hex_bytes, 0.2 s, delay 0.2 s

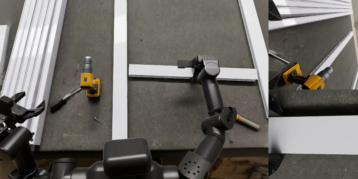R 361 1244 531, 0 99 15, 4 -15 99, 76. L -481 990 303, 28 57 77, 92 5 -38, 103. Camera 1255, 0 95 32, 100 0 0

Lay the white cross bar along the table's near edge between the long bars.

80181A74A800800800AA9800800800800800800000
